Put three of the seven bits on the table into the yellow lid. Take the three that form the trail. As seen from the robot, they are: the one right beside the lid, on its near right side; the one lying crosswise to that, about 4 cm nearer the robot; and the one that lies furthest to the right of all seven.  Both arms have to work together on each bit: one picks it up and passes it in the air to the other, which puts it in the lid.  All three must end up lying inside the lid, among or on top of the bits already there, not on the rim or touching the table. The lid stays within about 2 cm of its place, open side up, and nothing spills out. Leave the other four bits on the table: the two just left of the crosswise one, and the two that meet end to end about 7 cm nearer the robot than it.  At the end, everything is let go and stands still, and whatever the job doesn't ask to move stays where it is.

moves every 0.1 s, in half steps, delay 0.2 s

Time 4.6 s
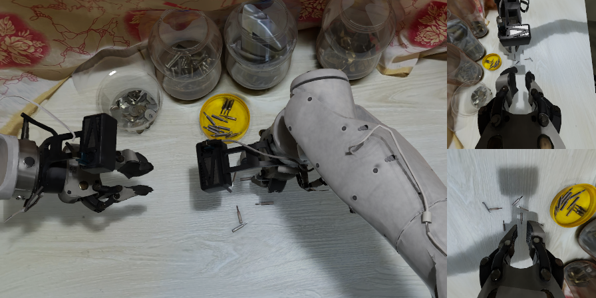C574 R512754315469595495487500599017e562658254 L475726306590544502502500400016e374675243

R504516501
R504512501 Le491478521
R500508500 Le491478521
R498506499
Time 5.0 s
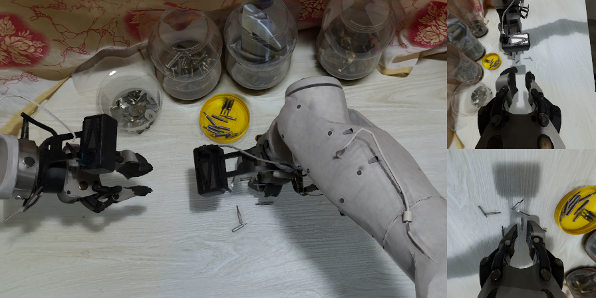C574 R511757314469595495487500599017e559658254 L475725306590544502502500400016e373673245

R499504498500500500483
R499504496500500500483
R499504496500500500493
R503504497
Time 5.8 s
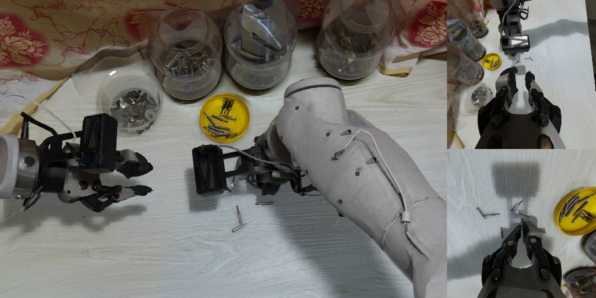C574 R511758315469595496487500599003e559658254 L475726306590544502502500400016e372671247

R501498498e499488504 L502500501
R504492499500498500497 L504502501
R502478499499500513497 L511502501
R500464500499502525497 L516504500e505494517
R503458503499504534497 L525502499e506494521
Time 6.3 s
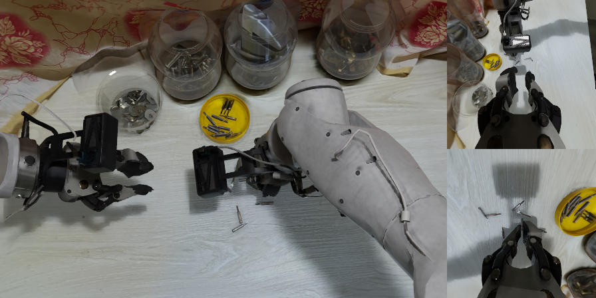C574 R510756313465593495487500599003e561656254 L476726306590544502502500400016e372671247

R501458502498506538497e537484492 L525504499
R503460497497506536497e533486491 L533504499
R509462495499504534497 L541504499
R507462494497504536497 L548504499
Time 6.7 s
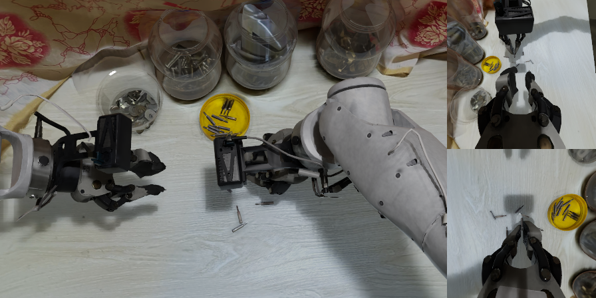C574 R510748313441581495490499600003e568655252 L481726306590544502502500400016e374672250

R504464491497504536497 L552504500e527516522
R503466489497506536497 L558504499e532516525
R505468488497506536497e514504492 L556504499
R504482493499504521497e504494499 L537502500
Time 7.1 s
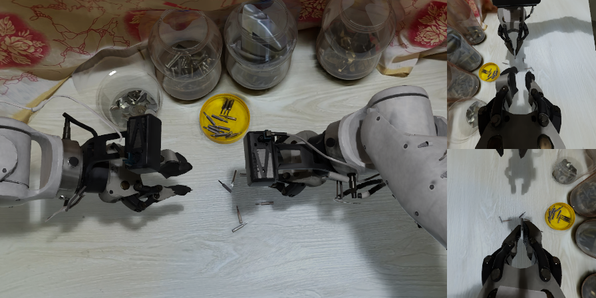C574 R510740311422562495493499600003e574656250 L491727306590544502502500400016e379675253

R508490492498502515497 L531502500
R502478491499502521497 L534504501
R506488492499502519497 L535502499
R502490493498502515497 L523502500
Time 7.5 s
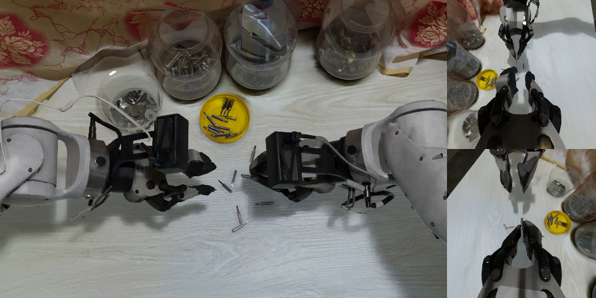C574 R510735309412548497496499600003e575657248 L499727306590544502502500400016e384678255

R500494494498502515497 L518504499
R500492494500502516497e489504505 L516504500
R503496495500502515497e487504506 L516504500
R500496494499500511497 L515504502
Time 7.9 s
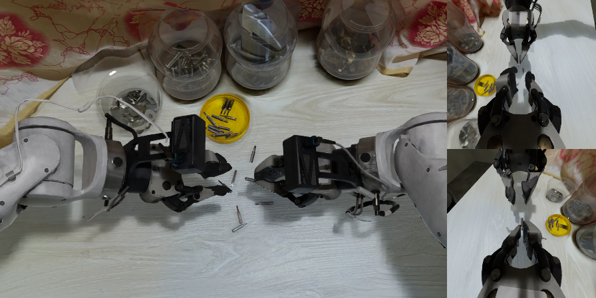C574 R511733307406535499498499600003e575660247 L503728306590544502502500400016e387680256

R499494498499500511497 L513502501
R498496494499500513497 L513502501
R499498496499502513497 L512502499
R499500496500500506497 L508502500e505496509
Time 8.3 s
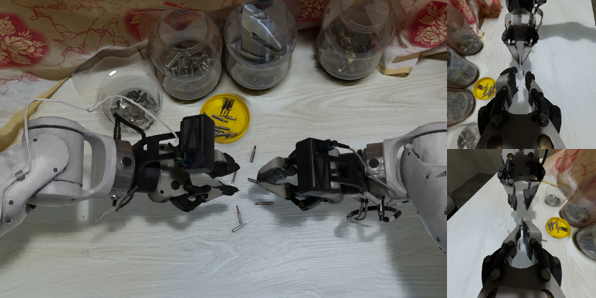C574 R511732306404527499498499600003e574662247 L505728306590544502502500400016e389680257

L504502499e502496508
R496498501
R496498501
R496498501
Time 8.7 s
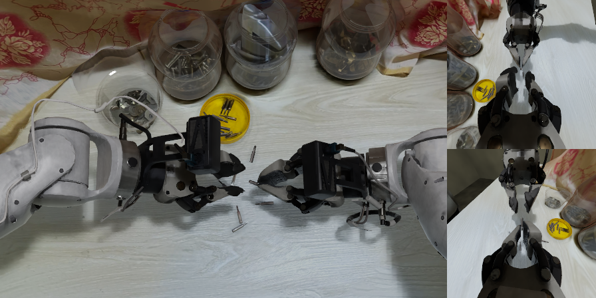C574 R511732306403524499499500600003e573663247 L506728306590544502502500400016e389680258

hold
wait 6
L506504500
L511506501
L516506500
